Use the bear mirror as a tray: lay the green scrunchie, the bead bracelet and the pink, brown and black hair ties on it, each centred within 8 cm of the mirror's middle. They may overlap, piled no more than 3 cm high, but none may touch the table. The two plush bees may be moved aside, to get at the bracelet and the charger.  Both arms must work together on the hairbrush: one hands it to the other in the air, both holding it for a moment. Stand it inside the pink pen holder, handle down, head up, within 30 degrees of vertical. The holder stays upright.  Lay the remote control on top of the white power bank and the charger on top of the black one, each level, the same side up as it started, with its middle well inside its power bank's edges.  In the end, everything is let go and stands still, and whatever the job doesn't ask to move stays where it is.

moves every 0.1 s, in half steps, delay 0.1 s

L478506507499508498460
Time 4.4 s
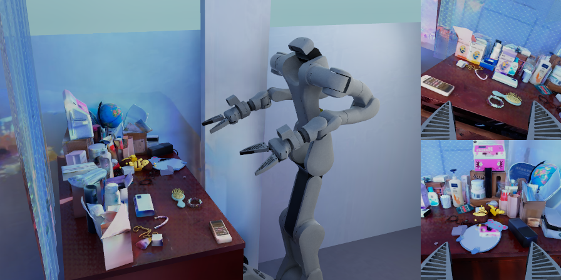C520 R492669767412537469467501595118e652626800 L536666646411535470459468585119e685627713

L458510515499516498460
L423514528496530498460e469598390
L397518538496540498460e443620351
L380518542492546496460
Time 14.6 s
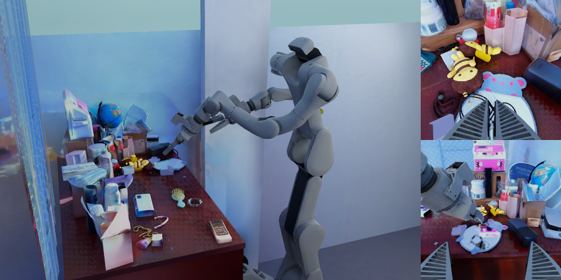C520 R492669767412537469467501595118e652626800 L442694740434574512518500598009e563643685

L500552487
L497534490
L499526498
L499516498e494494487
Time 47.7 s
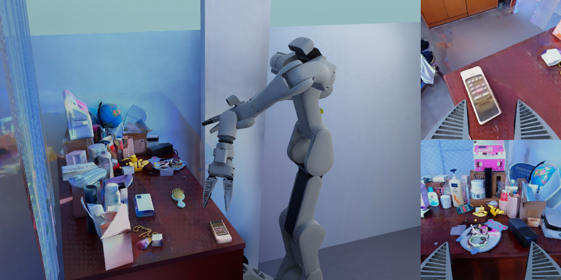C520 R492669767412537469467501595118e652626800 L505691596486580442402495517074e570564625

L524508463500486500500
L514506482502492499500
L508504494
L504504502
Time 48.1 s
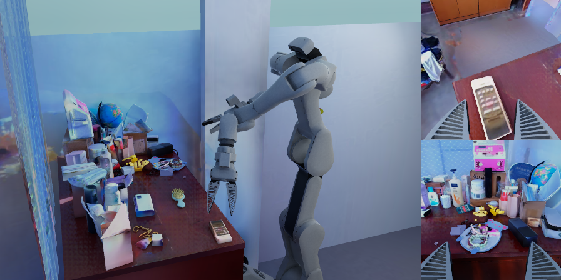C520 R492669767412537469467501595118e652626800 L508692589490580441401494509074e572565623

L505504503
L504504502
L502504503
L502502503
L504504505
L504504505
L502504503
L502504503
L502502503
L504504505
L503522490500492497500
L503540478500484497500
L505552473500482497500
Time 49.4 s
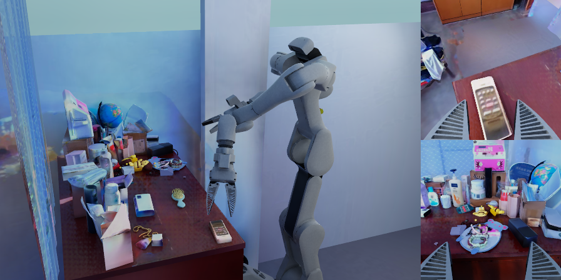C520 R492669767412537469467501595118e652626800 L508693588491581442400494506074e571566623

L505556478500482497500
L503550488499490498500
L505546496
L505534503e502534493
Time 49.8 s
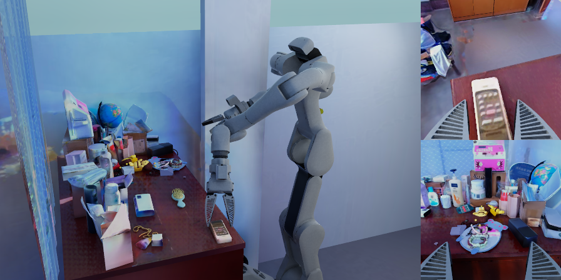C520 R492669767412537469467501595118e652626800 L508703583499580440400495495074e565575625

L504526505e505528491
L509518498
L506508498
hold
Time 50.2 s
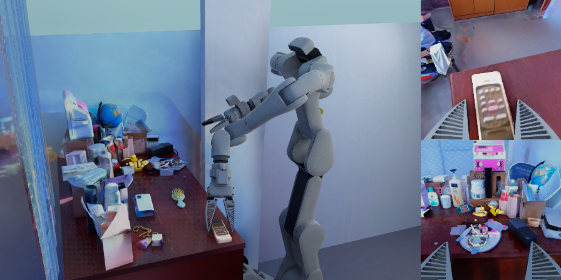C520 R492669767412537469467501595118e652626800 L508707584499581441400495495074e565579625

hold
hold
L500500500500502500467
L500502500500500500467
L501502502502500499484
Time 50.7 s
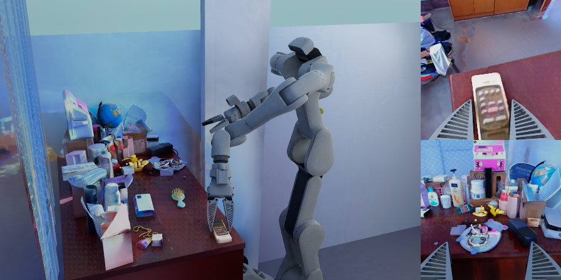C520 R492669767412537469467501595118e652626800 L508706583499580440400495495056e566579624

L502502503502500499489
L502502503502502499489
L502504503502502499489
L501486504500504500490
